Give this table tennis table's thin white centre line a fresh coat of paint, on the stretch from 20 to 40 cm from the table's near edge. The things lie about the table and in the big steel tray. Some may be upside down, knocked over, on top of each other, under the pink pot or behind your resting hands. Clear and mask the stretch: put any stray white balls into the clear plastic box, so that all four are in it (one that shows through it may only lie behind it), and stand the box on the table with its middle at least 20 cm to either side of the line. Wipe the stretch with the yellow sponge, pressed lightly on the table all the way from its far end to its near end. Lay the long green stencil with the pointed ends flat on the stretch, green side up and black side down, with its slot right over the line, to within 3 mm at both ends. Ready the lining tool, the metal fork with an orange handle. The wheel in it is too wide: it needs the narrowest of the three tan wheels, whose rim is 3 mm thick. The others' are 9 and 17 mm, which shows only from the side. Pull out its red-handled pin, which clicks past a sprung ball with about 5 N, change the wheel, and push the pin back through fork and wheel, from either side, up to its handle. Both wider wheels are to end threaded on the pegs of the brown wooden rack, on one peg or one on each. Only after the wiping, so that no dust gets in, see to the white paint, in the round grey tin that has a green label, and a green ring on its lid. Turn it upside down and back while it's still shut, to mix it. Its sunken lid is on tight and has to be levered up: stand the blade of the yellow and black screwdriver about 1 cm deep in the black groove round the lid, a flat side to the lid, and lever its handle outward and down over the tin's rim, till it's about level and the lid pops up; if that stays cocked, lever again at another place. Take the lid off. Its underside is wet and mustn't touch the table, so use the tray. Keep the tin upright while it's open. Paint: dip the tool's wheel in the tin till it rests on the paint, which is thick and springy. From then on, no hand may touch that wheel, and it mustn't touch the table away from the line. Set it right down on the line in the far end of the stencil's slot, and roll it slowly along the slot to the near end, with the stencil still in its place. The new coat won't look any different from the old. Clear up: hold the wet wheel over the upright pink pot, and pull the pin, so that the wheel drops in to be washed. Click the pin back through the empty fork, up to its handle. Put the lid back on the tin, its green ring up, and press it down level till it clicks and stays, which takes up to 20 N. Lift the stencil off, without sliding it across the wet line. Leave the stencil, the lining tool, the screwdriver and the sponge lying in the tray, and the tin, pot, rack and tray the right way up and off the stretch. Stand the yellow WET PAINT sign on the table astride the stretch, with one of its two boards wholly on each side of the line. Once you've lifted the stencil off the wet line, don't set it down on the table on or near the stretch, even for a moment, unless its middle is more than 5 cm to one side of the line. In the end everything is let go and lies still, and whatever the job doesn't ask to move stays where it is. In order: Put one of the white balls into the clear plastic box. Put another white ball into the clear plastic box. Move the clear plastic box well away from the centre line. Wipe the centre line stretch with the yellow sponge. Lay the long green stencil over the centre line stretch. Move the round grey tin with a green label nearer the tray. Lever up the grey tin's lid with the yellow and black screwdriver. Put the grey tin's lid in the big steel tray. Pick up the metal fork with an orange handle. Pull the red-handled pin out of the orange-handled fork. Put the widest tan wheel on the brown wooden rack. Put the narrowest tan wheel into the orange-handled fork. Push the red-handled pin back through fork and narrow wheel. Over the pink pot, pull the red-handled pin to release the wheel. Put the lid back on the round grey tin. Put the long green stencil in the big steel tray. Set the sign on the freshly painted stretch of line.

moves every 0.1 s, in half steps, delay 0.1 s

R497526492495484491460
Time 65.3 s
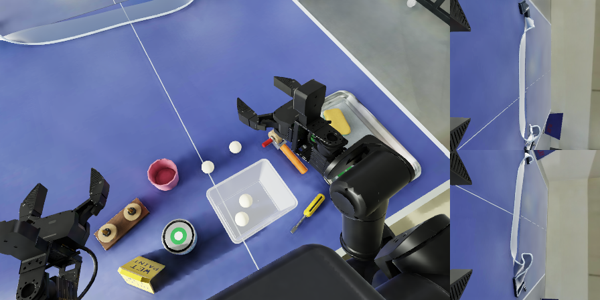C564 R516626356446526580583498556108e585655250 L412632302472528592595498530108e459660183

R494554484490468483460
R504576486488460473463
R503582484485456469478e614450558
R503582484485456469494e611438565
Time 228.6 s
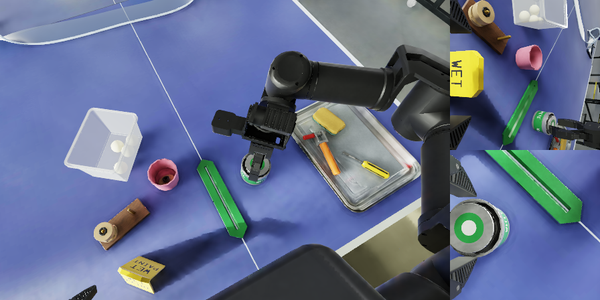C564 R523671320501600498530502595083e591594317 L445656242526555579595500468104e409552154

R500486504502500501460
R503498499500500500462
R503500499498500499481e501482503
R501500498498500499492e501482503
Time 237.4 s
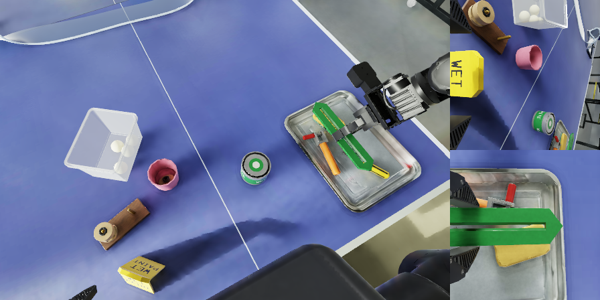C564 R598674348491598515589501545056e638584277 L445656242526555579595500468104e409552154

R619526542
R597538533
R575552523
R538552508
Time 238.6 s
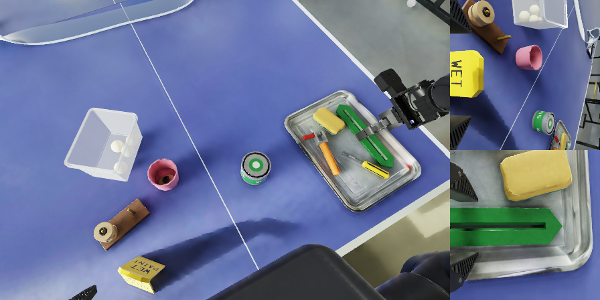C564 R620688355491598515589501545071e638584276 L445656242526555579595500468104e409552154

hold
R498498504
hold
hold
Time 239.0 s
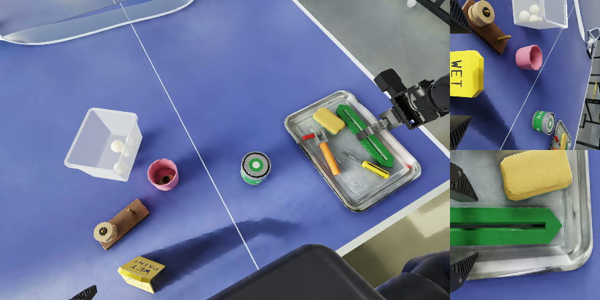C564 R620688355491598516589501545071e638583276 L445656242526555579595500468104e408554154

hold
R499468502 L503520512
R499436502 L508538526
R497410507 L510548535
R497404507 L509550539
R499408508 L508546536
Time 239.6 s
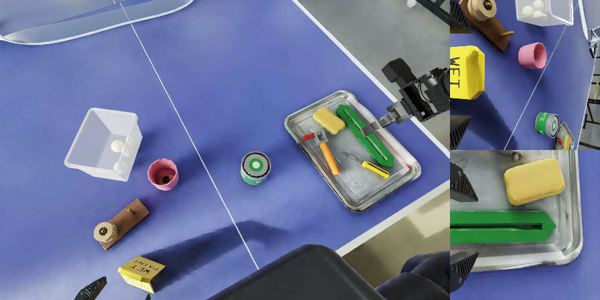C564 R620673354492599514590501545071e639582275 L447665248526556579595500468104e403563155

R499414508 L506538531
R498450505 L503520519
R497480507e502486496 L499506508
Re501488498
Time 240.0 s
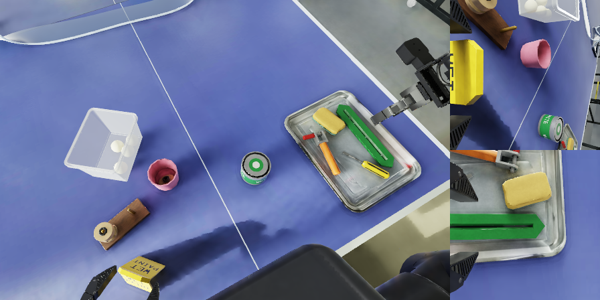C564 R620663355491598516589501545071e639581274 L448670252527555579595500468104e400572156

R505500498
R503500499
R503500499
hold
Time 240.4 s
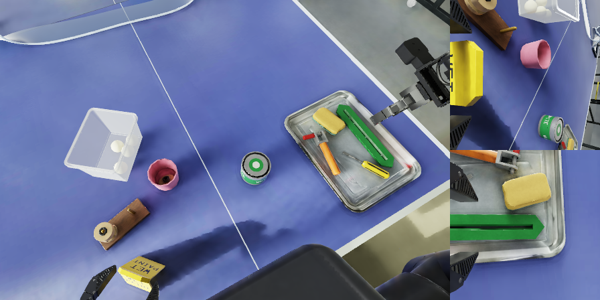C564 R620663355491598516589501545071e639580274 L448670252526555579595500468104e400572156

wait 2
L500500500500502500462
L500500500500502500462
L500500500500500500467
L501500498500500500482
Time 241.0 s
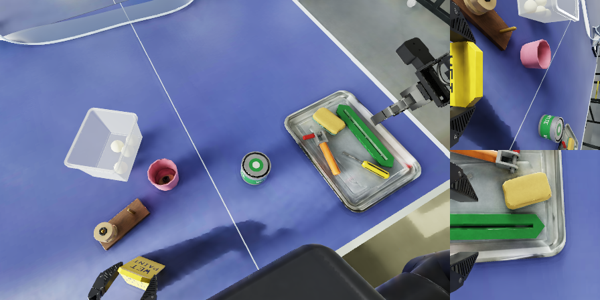C564 R620663355491598516589501545071e639580274 L448670252527555579595500468080e400571156

L501500498500500500487
L501500498500500500487
L501500498500500500487
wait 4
L500474500
L500448500
L517434525502512501490
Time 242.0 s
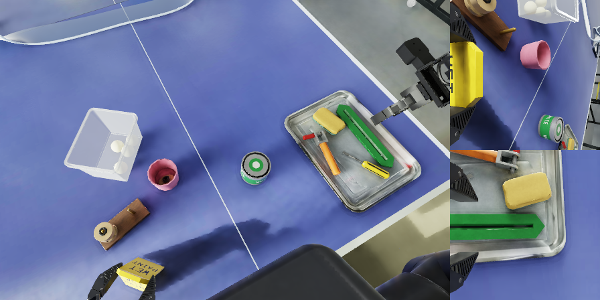C564 R620663355491598516589501545071e639580274 L447666251526556578595500468080e401569156

L533432550504524502490
L547452582507538503490
L558476600509546504490
L567486609511546505490
